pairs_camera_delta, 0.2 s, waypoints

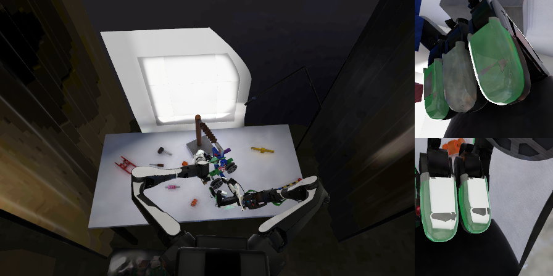R 53 248 1278, -34 -47 82, 74 -67 -8, 64, tips 42 120 77, 48 30 83, 24 79 11, 36 79 -5, 51 78 -21. L 46 124 1330, 78 -13 60, -62 -18 76, 20, tips 23 -97 66, 22 -49 70, 16 -78 7, 32 -76 -5, 50 -74 -17. Camera 1306, 0 -56 -83

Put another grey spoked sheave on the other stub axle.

R: position x=-3 y=-4 z=+0 rotation rx=-2.2 ry=-0.8 rz=+1.1 grip=-14 thumb thumb_x=+0 thumb_y=+0 thumb_z=+0 index index_x=+0 index_y=+0 index_z=+0 | L: position x=+0 y=+0 z=+0 rotation rx=+0.0 ry=+0.0 rz=-0.1 grip=-15 thumb thumb_x=+0 thumb_y=+0 thumb_z=+0 index index_x=+0 index_y=+0 index_z=+0
